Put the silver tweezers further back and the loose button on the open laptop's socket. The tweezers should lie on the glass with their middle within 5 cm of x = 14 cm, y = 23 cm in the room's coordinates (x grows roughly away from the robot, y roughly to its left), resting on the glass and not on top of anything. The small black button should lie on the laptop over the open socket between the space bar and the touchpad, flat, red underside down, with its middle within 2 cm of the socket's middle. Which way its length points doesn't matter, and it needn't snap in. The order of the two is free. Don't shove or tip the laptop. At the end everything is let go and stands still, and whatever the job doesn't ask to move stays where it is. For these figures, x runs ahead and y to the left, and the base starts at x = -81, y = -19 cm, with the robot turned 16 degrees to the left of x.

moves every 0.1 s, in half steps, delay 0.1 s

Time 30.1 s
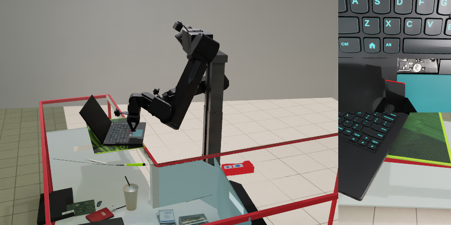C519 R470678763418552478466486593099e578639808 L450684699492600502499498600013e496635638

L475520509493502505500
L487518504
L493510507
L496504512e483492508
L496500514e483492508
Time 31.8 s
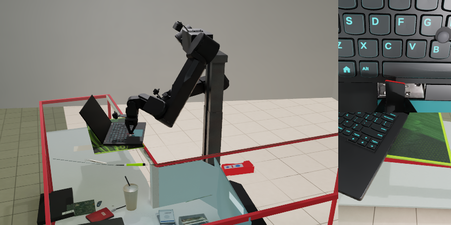C519 R470678763418552478466486593099e578639808 L446688702491600500499500600013e490632642

L501516510500500498530
L505516505500500498530e484488502
L506512497500498498519e481480493
L500502488
L505490491
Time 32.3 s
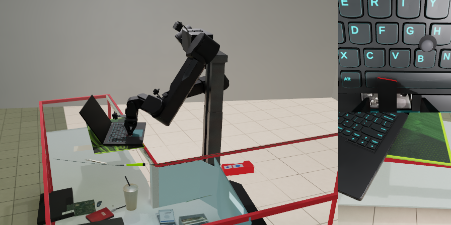C519 R470678763418552478466486593099e578639808 L445690705490599501500499600042e487631644

L507478493
L503454494
L503440492499502504500e465450477
L512430487499502510500e462440471
L520422485496504512500
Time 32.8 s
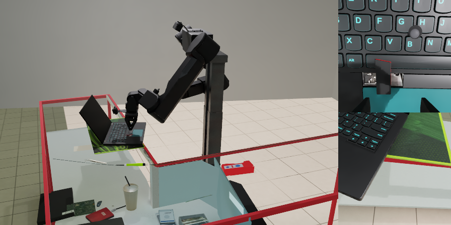C519 R470678763418552478466486593099e578639808 L446681706490599501498499600042e482625643

L523454493501504506500
L515486496
L510504487
L508506483
L508506483
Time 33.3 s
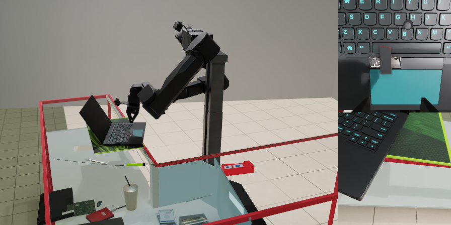C519 R470678763418552478466486593099e578639808 L447672706485599501501499600042e477619641

L508506485
L507506491
L506506497
L504504499
L503502496
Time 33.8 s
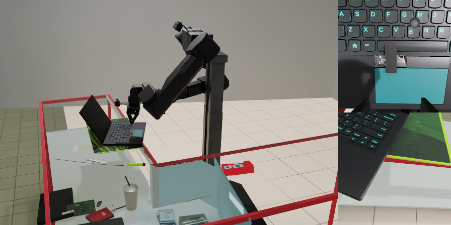C519 R470678763418552478466486593099e578639808 L448673704485599501500499600042e478619639

hold
hold
hold
hold
hold
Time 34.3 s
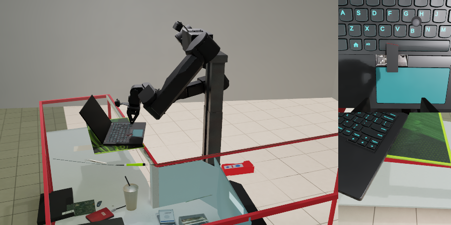C519 R470678763418552478466486593099e578639808 L448673704485599500500500600042e478619639

hold
hold
hold
hold
hold
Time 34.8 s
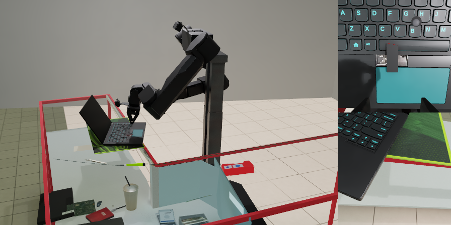C519 R470678763418552478466486593099e578639808 L448673704485599500500500600042e478619639

hold
hold
hold
hold
hold
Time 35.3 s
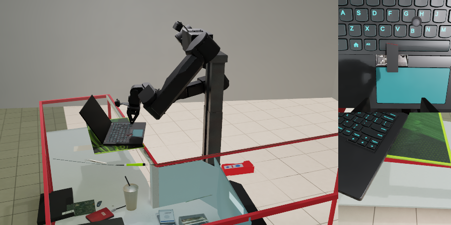C519 R470678763418552478466486593099e578639808 L448673704485599500500500600042e478619639

done
